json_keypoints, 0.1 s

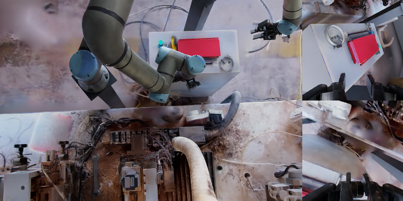R 266 -53 343, -12 -6 -99, -26 -96 9, 24. L 340 416 331, -49 -62 -61, -62 -24 74, 42. Camera 428 -374 1658, -13 11 -99, 65 76 0
{"right": {"points": [280.4, -45.8, 461.5, 271.4, -31.8, 340.7, 259.9, -73.9, 344.6]}, "left": {"points": [399.2, 490.5, 404.0, 320.7, 408.9, 353.6, 359.3, 423.6, 307.7]}}

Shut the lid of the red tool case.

{"right": {"points": [275.0, 56.5, 452.3, 264.5, 56.6, 332.4, 264.0, 36.5, 334.1]}, "left": {"points": [408.3, 558.8, 447.6, 330.2, 477.0, 396.7, 369.4, 491.8, 350.8]}}
